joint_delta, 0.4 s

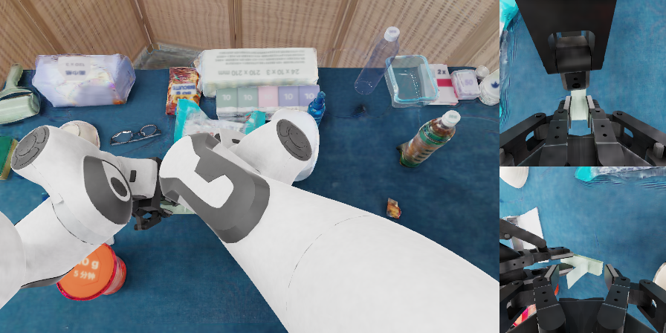R joints 39 19 1 -127 65 146 -72, 415 168 119, -11 56 -82, 15 -81 -57, 55. L joints -8 2 10 -153 -43 150 79, 404 226 94, 3 -34 -94, -99 -10 0, 16. Camera 233 27 819, 37 3 -93, 11 -99 1

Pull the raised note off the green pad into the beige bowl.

R500497498498499497496445 L500500500500500500500484
